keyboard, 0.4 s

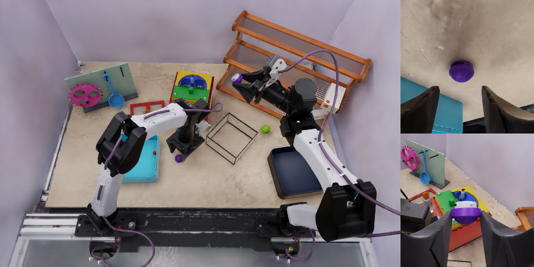R 133 621 530, -80 -8 60, 60 -13 79, 35. L -64 924 419, -3 100 -3, 74 0 -67, 53. Camera 963, 2 88 48, 100 -2 0

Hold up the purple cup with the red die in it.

R> x35 L> a1 f12 s1 x1
